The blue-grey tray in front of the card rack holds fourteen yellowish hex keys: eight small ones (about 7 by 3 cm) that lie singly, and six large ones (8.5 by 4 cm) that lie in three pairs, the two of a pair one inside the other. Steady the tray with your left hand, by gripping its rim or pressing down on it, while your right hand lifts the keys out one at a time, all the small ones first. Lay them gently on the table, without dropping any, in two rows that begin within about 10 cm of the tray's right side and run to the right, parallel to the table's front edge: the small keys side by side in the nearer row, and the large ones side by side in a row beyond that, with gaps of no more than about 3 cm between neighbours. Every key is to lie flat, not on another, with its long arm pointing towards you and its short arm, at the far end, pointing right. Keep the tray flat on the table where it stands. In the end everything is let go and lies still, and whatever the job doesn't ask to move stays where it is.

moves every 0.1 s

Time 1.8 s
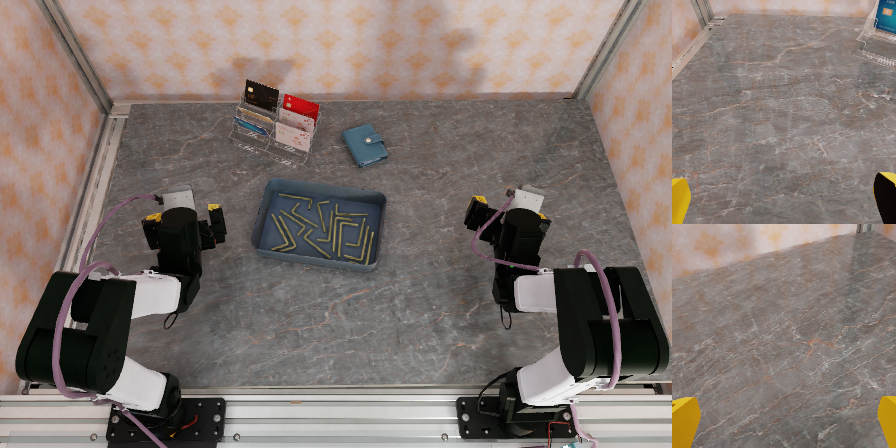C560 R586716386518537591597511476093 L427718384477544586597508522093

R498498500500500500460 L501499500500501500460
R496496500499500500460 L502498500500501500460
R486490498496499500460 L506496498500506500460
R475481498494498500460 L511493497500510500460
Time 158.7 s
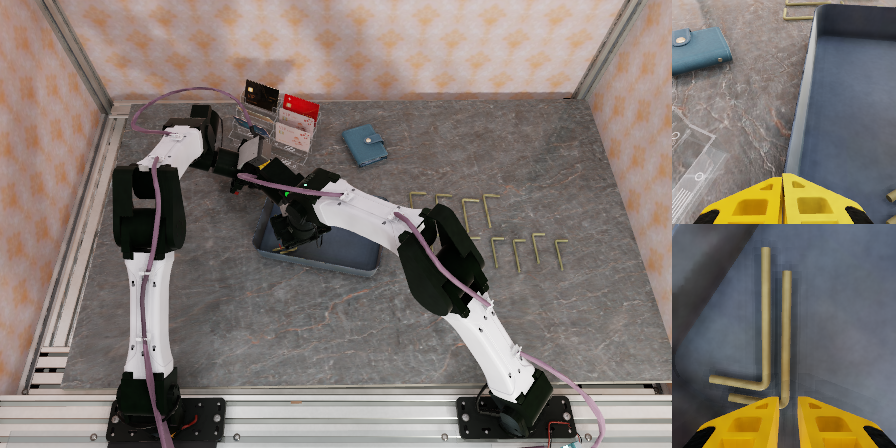C560 R480731375481596521589508544010 L473725409590544499498503400000

R486487508507500505500 L506519495497502497500
R489490506505499505500 L504523495497501499500
R491494504503499504500 L502526496496501500500
R493494502502499504500 L501526495496501501500
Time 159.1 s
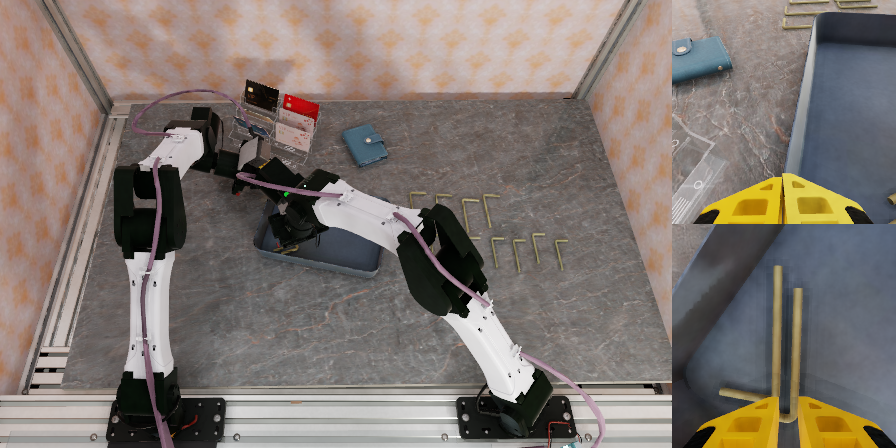C560 R479731376479595523589509544010 L474725409592540499498503400000

R494494501502499503500 L501526495496501502500
R494492501502499503500 L501526495496501503500
R494490502502499503500 L501526495496501503500
R493490502502498503500 L501526495496501503500
R493490502502498503500 L501526495496501503500
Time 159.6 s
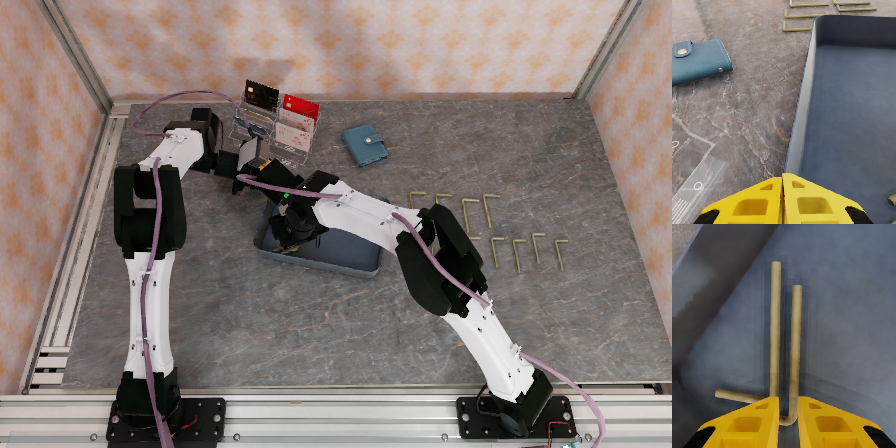C560 R479732376479595523589509544010 L474725409592539499498504400000

R493490502502499503500 L501526495496501504500
R493488502502499504500 L501526495496501504500
R493487502503499504500 L501526495496501504500
R493487503503499504500 L501526495496501504500
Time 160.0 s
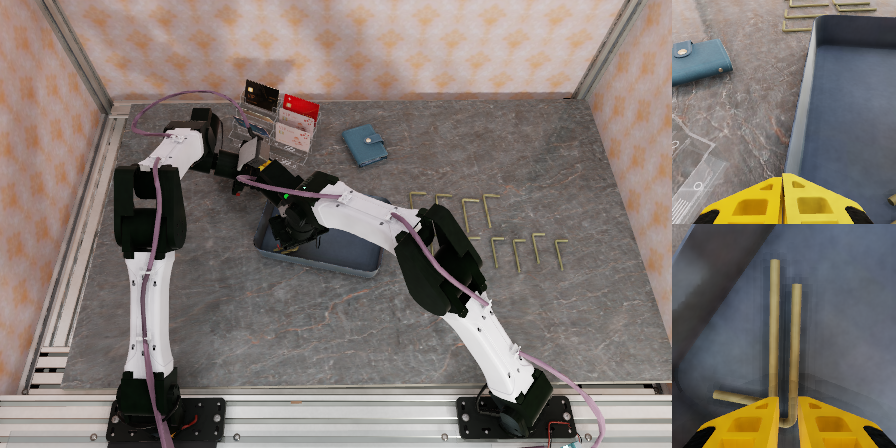C560 R479733376479595523589509544010 L474725409592539499498504400000

R493487503503499504500 L501526495495501504500
R493487502502499504500 L501526495496501504500
R494487502502499503500 L501526495496501504500
R494487502503499503500 L501526495496501504500
R494487502503499503500 L501526495496501504500
R493487502502499504500 L501526495496501504500
R494487502502499504500 L501526495496501504500
R494487502502499504500 L501526495496501504500
R494487502503499503500 L501526495496501504500
R493487502503498503500 L501526495496501504500
R494487502503499503500 L501526495496501504500
R494487502502499504500 L501526495496501504500
R494487502502499504500 L501526495496501504500
R493487502502498504500 L501526495496501504500
R493487502503498503500 L501526495496501504500
R495490503502500503500 L501526495496501504500
R497492504502501503500 L501526495496501504500
R498498504500502502500 L501526495496501504500
R499505503499502501500 L501526495496501504500
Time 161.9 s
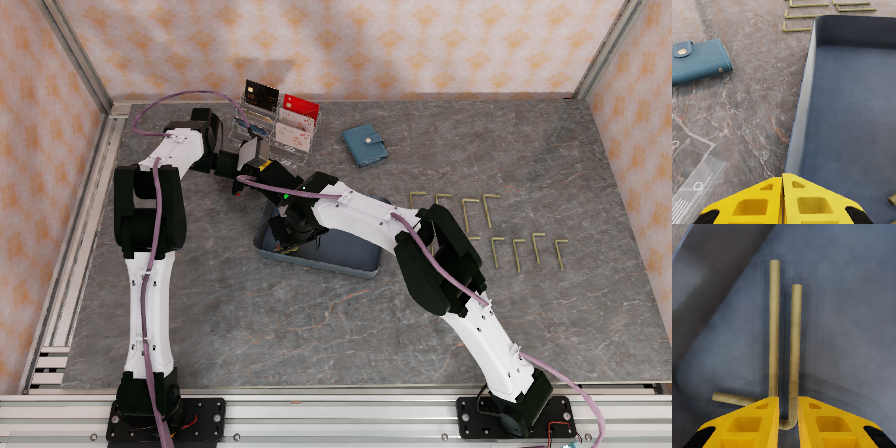C560 R479734376480595522589509544010 L474725409592539499498504400000

R499510502499502500500 L501526495496501504500
R499511502499501500500 L501526495496501504500
R499510502499501500500 L501526495496501504500
R500516500498501499500 L501526495495501504500
